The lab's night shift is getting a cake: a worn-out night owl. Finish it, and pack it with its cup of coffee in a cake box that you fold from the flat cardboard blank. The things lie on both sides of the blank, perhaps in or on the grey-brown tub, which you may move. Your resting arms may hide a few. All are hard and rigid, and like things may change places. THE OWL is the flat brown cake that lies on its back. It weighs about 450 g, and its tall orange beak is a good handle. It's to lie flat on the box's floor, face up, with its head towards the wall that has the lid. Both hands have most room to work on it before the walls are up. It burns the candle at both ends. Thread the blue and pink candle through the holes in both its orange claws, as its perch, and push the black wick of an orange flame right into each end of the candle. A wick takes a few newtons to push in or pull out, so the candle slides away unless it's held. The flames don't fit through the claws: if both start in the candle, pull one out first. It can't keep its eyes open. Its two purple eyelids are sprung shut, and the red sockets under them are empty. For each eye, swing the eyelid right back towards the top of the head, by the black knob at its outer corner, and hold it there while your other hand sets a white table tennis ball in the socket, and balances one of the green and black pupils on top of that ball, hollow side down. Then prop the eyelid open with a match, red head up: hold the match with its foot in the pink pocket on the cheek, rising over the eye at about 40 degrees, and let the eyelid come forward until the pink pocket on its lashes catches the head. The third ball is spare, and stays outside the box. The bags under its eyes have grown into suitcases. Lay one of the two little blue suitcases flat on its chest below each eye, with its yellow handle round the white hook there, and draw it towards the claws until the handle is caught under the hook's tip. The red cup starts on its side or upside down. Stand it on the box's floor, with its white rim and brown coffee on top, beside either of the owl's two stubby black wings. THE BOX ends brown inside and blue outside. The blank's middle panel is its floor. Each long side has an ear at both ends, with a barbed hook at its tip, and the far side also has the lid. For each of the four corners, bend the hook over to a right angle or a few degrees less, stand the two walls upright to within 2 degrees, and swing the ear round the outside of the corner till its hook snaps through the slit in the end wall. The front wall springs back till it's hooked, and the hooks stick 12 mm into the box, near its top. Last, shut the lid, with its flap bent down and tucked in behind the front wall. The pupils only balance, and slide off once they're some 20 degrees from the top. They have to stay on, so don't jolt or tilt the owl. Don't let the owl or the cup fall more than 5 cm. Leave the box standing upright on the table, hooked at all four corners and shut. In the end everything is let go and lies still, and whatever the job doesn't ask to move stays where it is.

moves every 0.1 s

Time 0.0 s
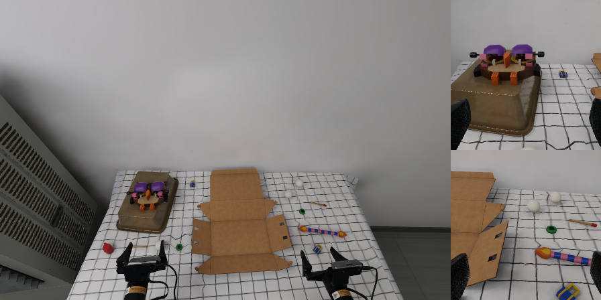C547 R587696310492530595599496509100 L439686314492519598600502508100

R500485501502500500500 L498497501498499502500
R500470502505500501500 L497495501496499505500
R500467502505500501500 L497494501496499505500
R500492502496500500500 L494498502491498508500
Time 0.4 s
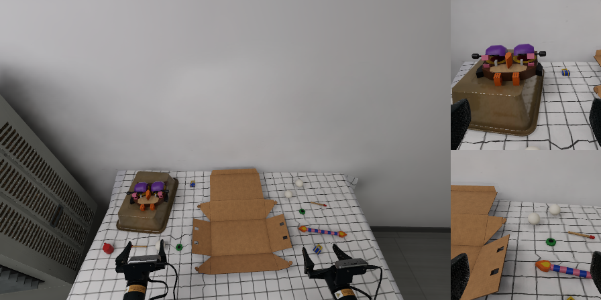C547 R587688310492526596600497509100 L438685314491521597600506508100

R500519502485501499500 L491503504486497510500
R500527502479500499500 L488503505482498512500
R498523502478500499500 L488501506481498513500
R496511505479499501500 L485499507481498513500
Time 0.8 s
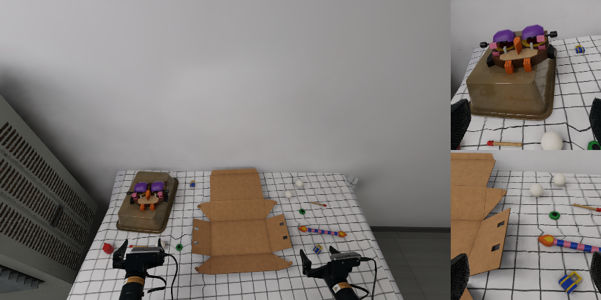C547 R586696311492547588599499510100 L435686315485537592598520508100

R493504508479498502500 L482499507481498514500
R493502512479498502500 L482501508480499514500
R494502513479498503500 L483502508480500513500
R493505515479497504500 L483503509479501512461
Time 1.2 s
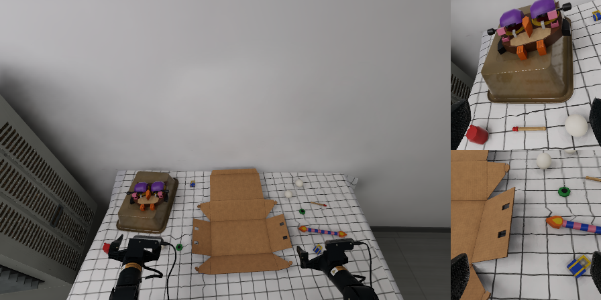C547 R584697314488566574599505511100 L430686318476553582593536504093

R492506516479497505500 L481503509479502511461
R491508518479496506460 L481505509479502510476
R491510520479497506460 L482506510479503509495
R491512521479496507460 L482508510478503507500
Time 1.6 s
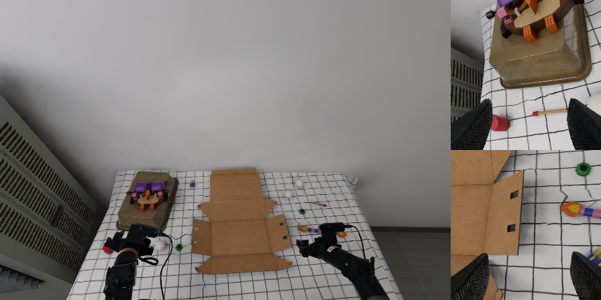C547 R581700320481581556598515512060 L424688321471567568588546492062

R490514522479497508470 L479509509478503508500
R490516524480496509483 L478510508478504507500
R490518524481496510494 L477511508477504507500
R491521525481496512500 L476513507477504506500
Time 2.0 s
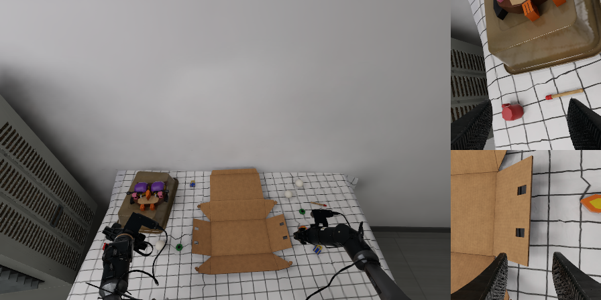C547 R578706328470589534595528510036 L417691325467579552583550477062

R491523525482497513500 L476514507477504505500
R490526526483497514500 L475516506477505504500
R490528525483497515500 L475517505477506503500
R493519516489498511500 L475519503476506502500
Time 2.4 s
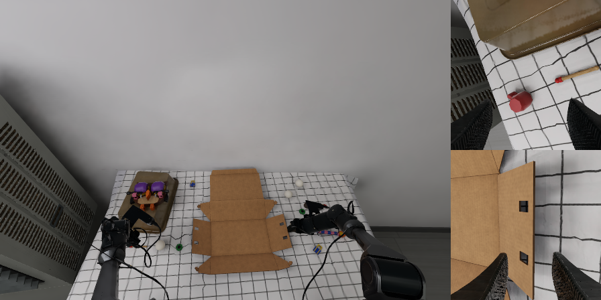C547 R575715337456588517590544505036 L409696328466588532580545460062

R497509507494499506500 L475520503476507501500
R499502502498499502500 L474522501476507500500
L474523500477507499500
L474525498477507498500
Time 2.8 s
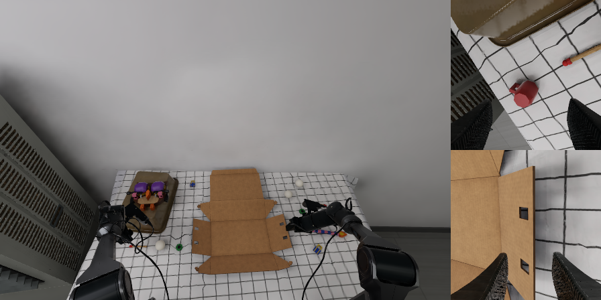C547 R575716338454587514589546504036 L401704329467594512576533444062

L475526496477507497500
L476526494478507496500
L480524493480506496500
L483520493483505496500
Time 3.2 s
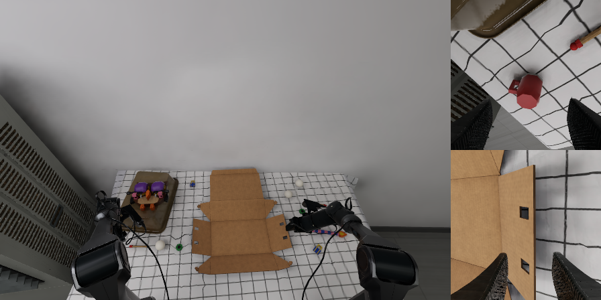C547 R575717338453587513588547504036 L394712329471595494572518433062

L490512495489503497500
L492510495491503497500
L493509495492503498500
L492510494492503498500
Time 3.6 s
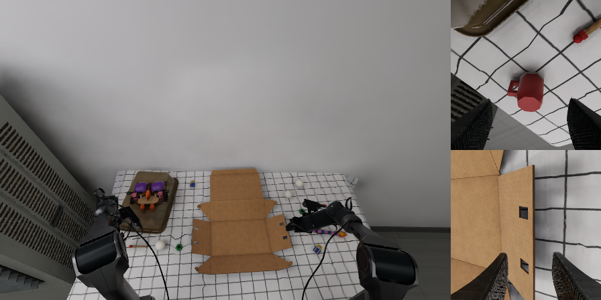C547 R575717338453587513588547504036 L391716329473595487570510430062

L493509494492502498500
L494508494493502497500
L494508495493502497500
L494508495493502498500
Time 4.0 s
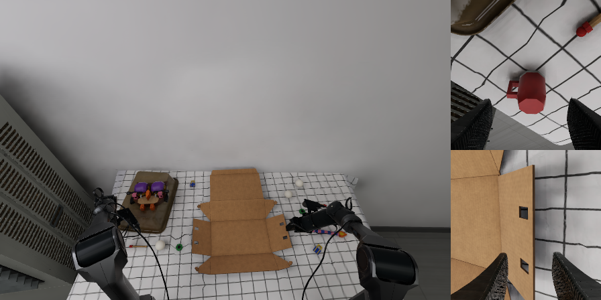C547 R575717338453587513588547504036 L389718328474595482569505428062

L495507495493501498500
L497504495495501499500
L498502496496501499500
L499501496
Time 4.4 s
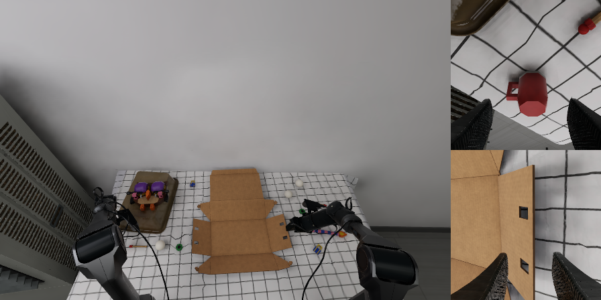C547 R575717338453587513588547504036 L388720328475595479568502427062

L499500496
L499500496
L500501496
L500501497
L500501497
L500500497
L500501497
L500501497
L500501497
L499501497
L499501497
L500500497
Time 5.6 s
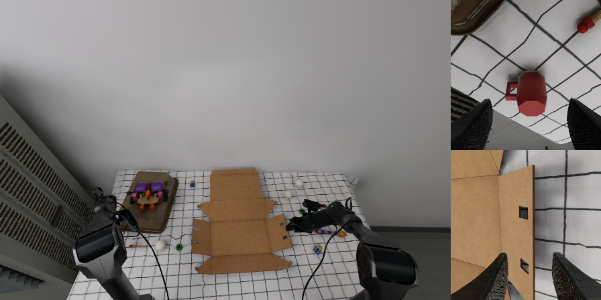C547 R575717338453587513588547504036 L388720327475594478568501427062

L500500498
L500500498
L500500498
L500500498
L500500498
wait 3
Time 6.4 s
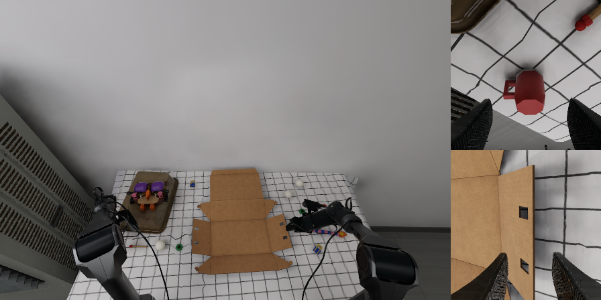C547 R575717338453587513588547504036 L388720327475594477568500427062

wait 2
L494509498500497500500
L490516496500495500500
L488519495501494500500
L491513498502496501500
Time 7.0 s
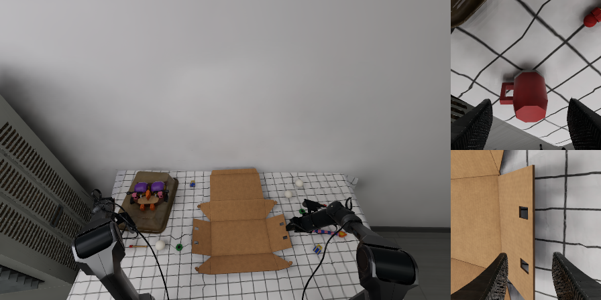C547 R575717338453587513588547504036 L386724325477594474570498429062

L493512499502497501500
L495512499
L496513498
L498510498
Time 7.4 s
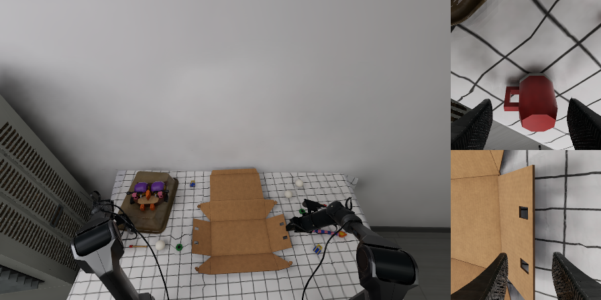C547 R575717338453587513588547504036 L384727325477594475571499430062

L498509498
L498510497
L498511497
L499512496
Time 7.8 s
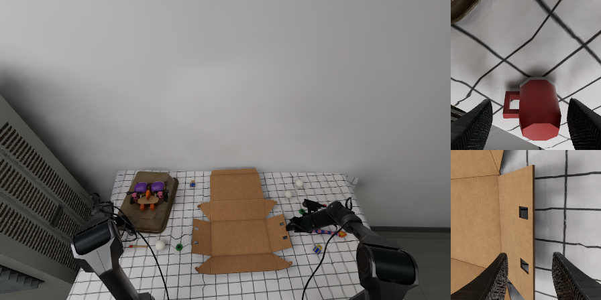C547 R575717338453587513588547504036 L383729324477594475571499430062

L499510497
L499507498
L500505499
L500503499
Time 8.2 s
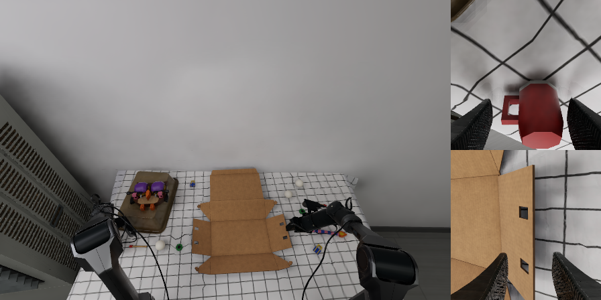C547 R575717338453587513588547504036 L383731324477594475571499430062

L500503499
L501503499
L501503499
L501503499
L501503499
L501503499
L500502499
hold
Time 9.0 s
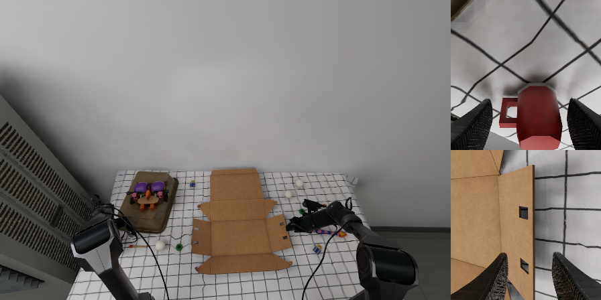C547 R575717338453587513588547504036 L383731324477594475572499430062

hold
hold
L500500500501500500495
L500500500501500500495
L500500500500500500492
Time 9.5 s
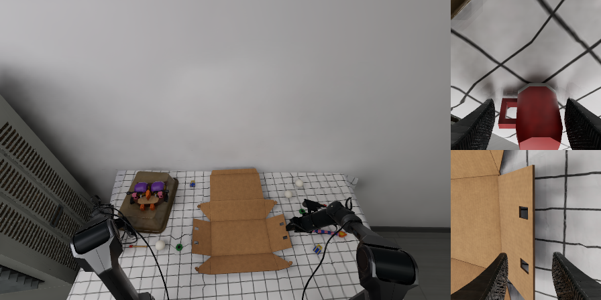C547 R575717338453587513588547504036 L383732324477594476572499430056

L500499500500500500492
L500499500500500500492
L500499500500500500492
L500499500500500500492
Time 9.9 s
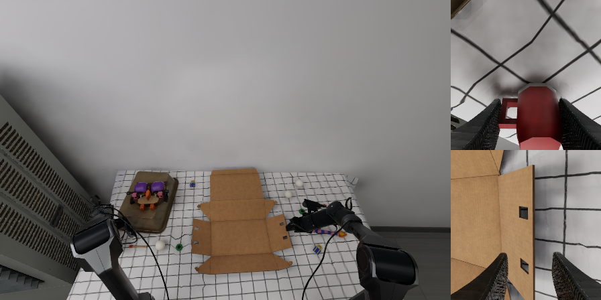C547 R575717338453587513588547504036 L383732324477594476572500430045

L500499500500500500492
L500499500500500500495
L500499500500500500495
L500499500500500500506
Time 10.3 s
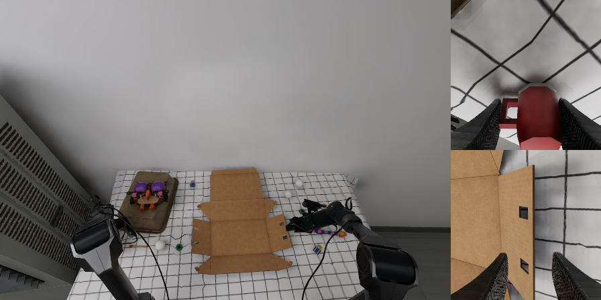C547 R575717338453587513588547504036 L383732324477594476572500430045

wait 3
L500485502501500501500
L500471503503500502500
L498463510508501506500
L496461518513501509500
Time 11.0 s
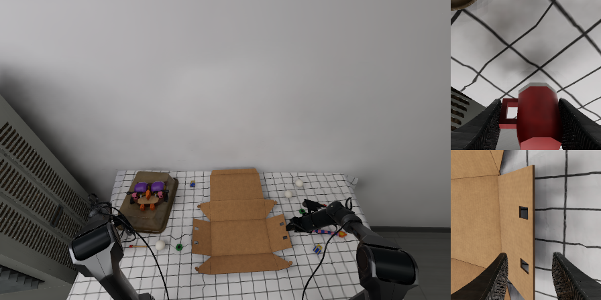C547 R575717338453587513588547504036 L382724324473594480572505431045

L495463524517502511500
L495466528520502512500
L497467531521503513500
L499467532522503513500
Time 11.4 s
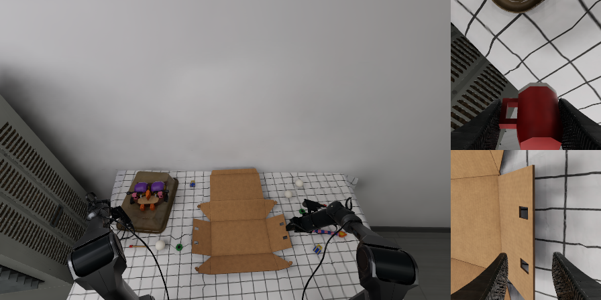C547 R575717338453587513588547504036 L381713331462593499569528433045

L502466533522504512500
L504466534523504511500
L507465535523505510500
L510465536524506509500
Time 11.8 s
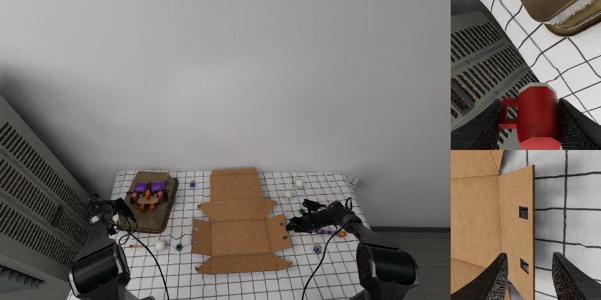C547 R575717338453587513588547504036 L382703341452585521563550440045

L514465537524507507500
L518464537524508506500
L523465538524509505500
L527466538525510504500
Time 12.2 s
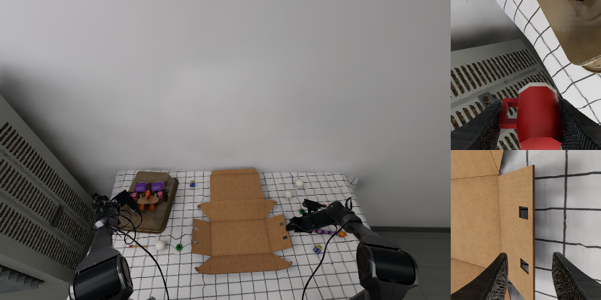C547 R575717338453587513588547504036 L387693351450574545555567450045

L530469537523511502500
L533471536522512500500
L527477528517510500500
L530479526516510498500
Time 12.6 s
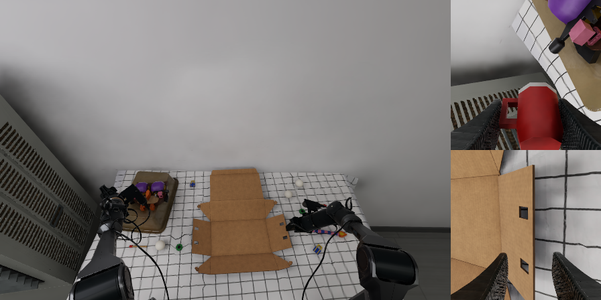C547 R575717338453587513588547504036 L396686360456564563550576458045

L534480526516511497500
L532482524515510497500
L536483525515511496500
L540484525515512494500
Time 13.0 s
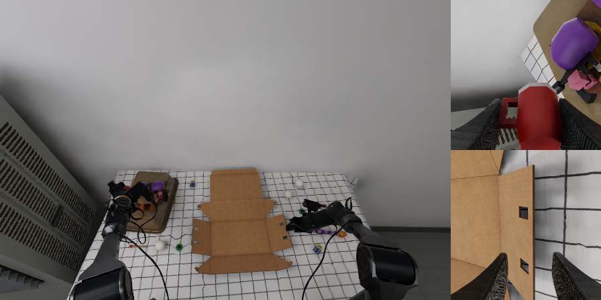C547 R575717338453587513588547504036 L405683366465556575548579463045

L538485523514512495500
L541488521512513494500
L544490520512513492500
L544492519511513491500
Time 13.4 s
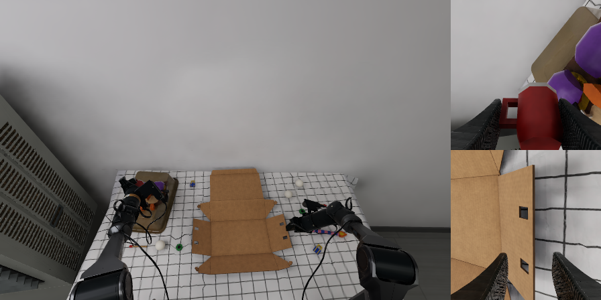C547 R575717338453587513588547504036 L417681371478549584549580466045

L546494518509514491500
L547497516508514490500
L546501514506513490500
L534501510505510492500
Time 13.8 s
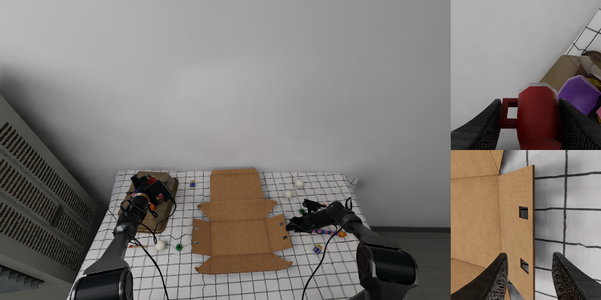C547 R575717338453587513588547504036 L430681375493544589551578465045

L529502508503509493500
L527502507503508494500
L527502506502508494500
L525502505502507494500
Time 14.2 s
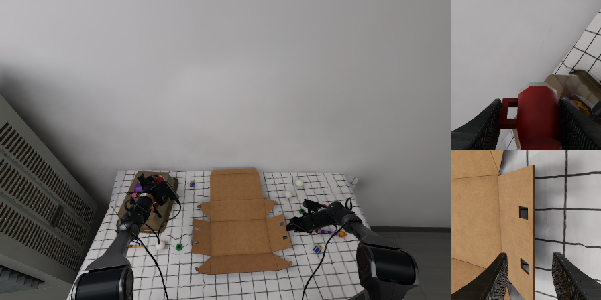C547 R575717338453587513588547504036 L437682376501543590552577462045

L521501505502506494500
L519501504502505495500
L518501504502505496500
L517501504502505496500
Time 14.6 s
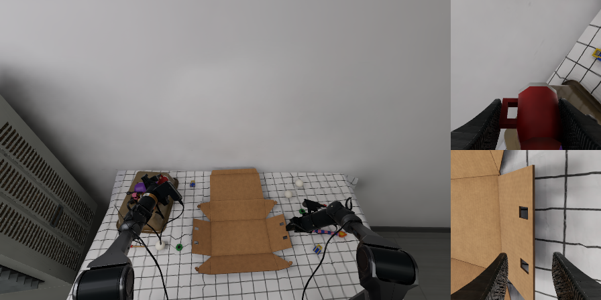C547 R575717338453587513588547504036 L441683377506543590553575461045

L516500504502504496500
L515499504502504496500
L513499503502503497500
L510498503502502497500
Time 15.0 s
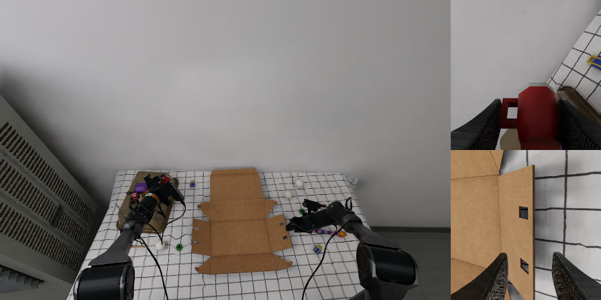C547 R575717338453587513588547504036 L443683377509542590553575460045

L508498502502502497500
L507498502501502497500
L507498502501502498500
L506498502501502498500
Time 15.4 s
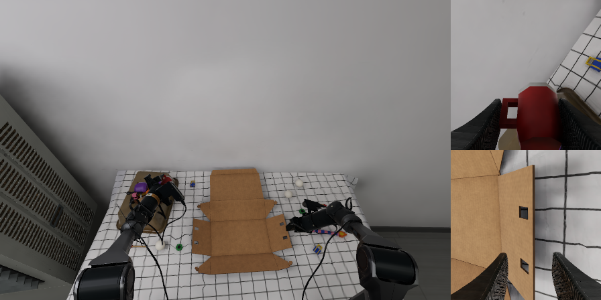C547 R575717338453587513588547504036 L444683377510542590553574459045

L505498503
L505498503502501498500
L505497503502501498500
L505497503502501498500
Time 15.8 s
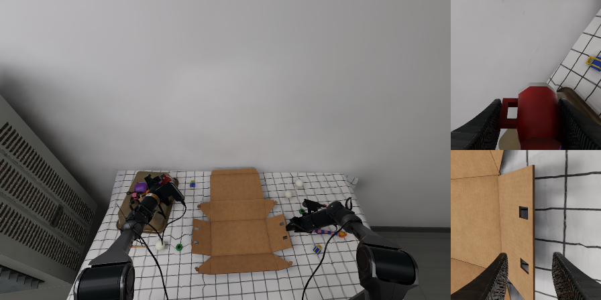C547 R575717338453587513588547504036 L443683377509542590553574459045

L506497502502501498500
L506497502502501498500
L506498502501502498500
L506497502501502498500
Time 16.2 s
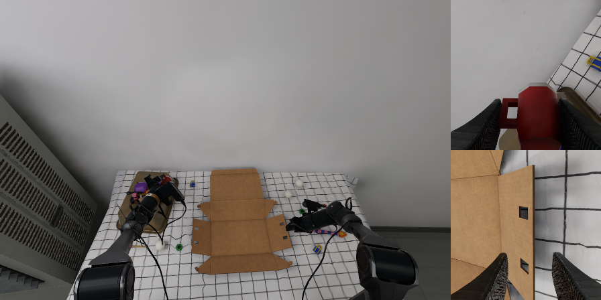C547 R575717338453587513588547504036 L443684377509543590553574459045

L506497502501502498500
L505497503502501498500
L505496503502501498500
L505496503502501498500
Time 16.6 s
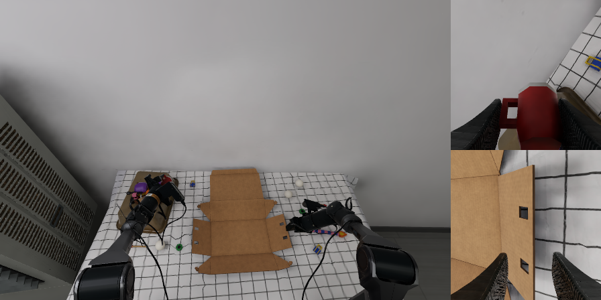C547 R575717338453587513588547504036 L444684377509543590553574459045

L505497503502501498500
L505497503502501498500
L506497503502501498500
L506497503502502498500
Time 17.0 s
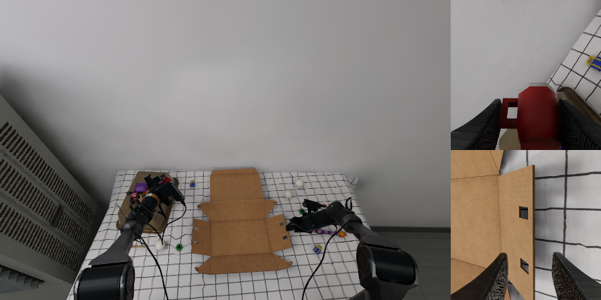C547 R575717338453587513588547504036 L443684377509542590553574460045

L506497502502502498500
L506497502501502498500
L506498502501502498500
L505498502501501497500
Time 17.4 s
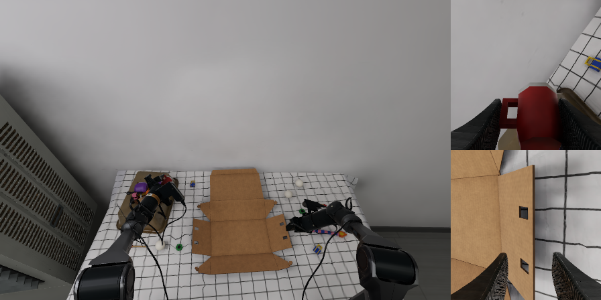C547 R575717338453587513588547504036 L444684377510543590553574459045

L519501503501505494500
L534505503501509491500
L545508503501513489500
L550511501500514488500
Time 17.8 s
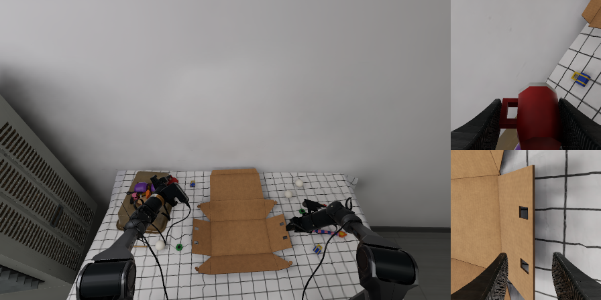C547 R575717338453587513588547504036 L452686378520542589555570455045

L551512499500514488500
L550512498499514488500
L549513495498514488500
L549513493497513487500
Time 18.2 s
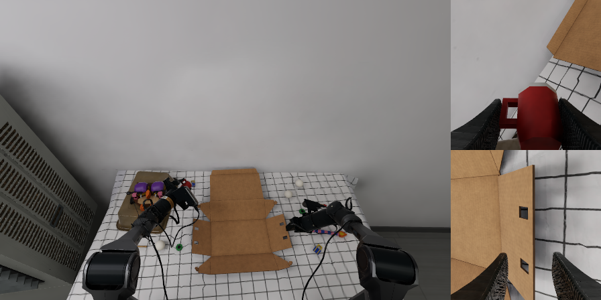C547 R575717338453587513588547504036 L466691376536542584555563445045

L548514491496513488500
L548515489496513488500
L547515488495513488500
L546515487495513488500
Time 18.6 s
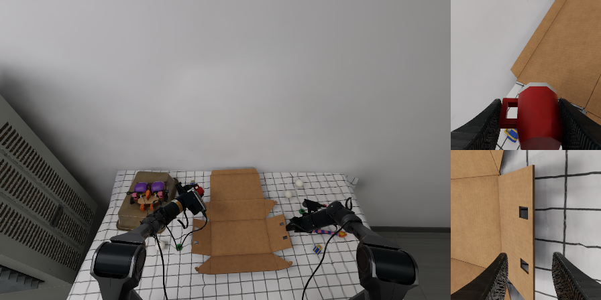C547 R575717338453587513588547504036 L479697373550542575553554435045

L545515484494513488500
L544516482493513488500
L543516481493512489500
L542516479492512489500
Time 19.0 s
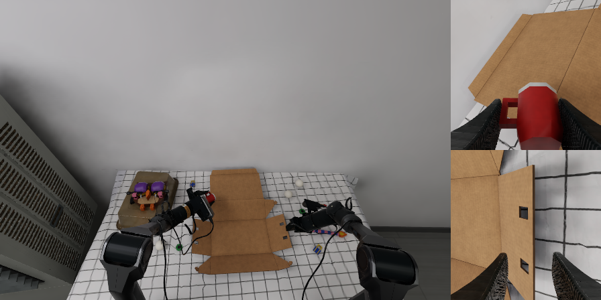C547 R575717338453587513588547504036 L491703367563542565549543424045

L541517477491512489500
L539516476491512489500
L538517474491512489500
L538517472490511489500
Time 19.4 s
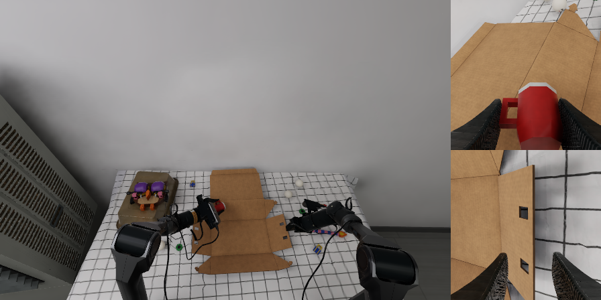C547 R575717338453587513588547504036 L502710360574542553543530415045

L536516472490511490500
L535517471489511490500
L533517470488511491500
L532517470489510491500
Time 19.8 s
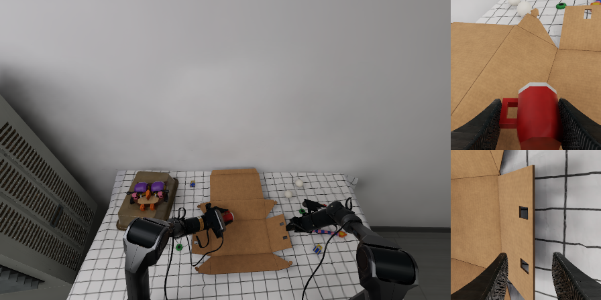C547 R575717338453587513588547504036 L511717351582543539535516408045

L528517473489509492500
L523516477491507493500
L518514481492506494500
L516510484494505494500
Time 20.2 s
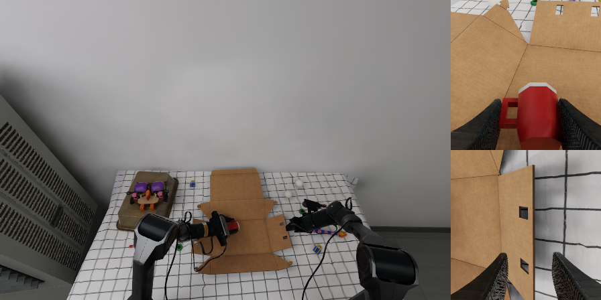C547 R575717338453587513588547504036 L517724344586543529530505405045

L513506488495504495500
L510504492497503496500
L508504495499502496500
L507504497500502496500
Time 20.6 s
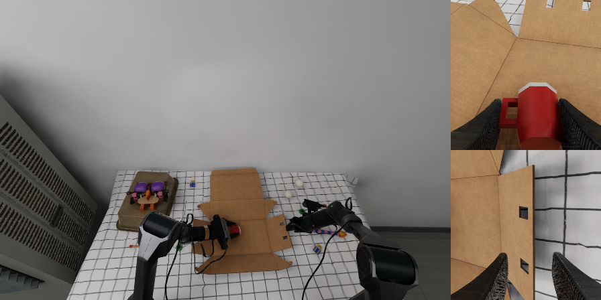C547 R575717338453587513588547504036 L518727341587543525528500404045

L507504498501502496500
L507503500501501497500
L507502502502500497500
L507499502502500497500
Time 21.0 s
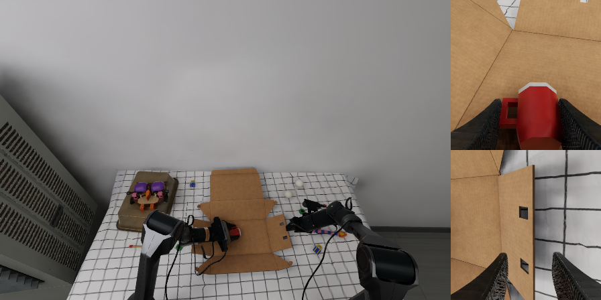C547 R575717338453587513588547504036 L518730340587543524527499404045

L506497502502500496500
L506496502502501497500
L506496502502501497500
L505496502501501497500
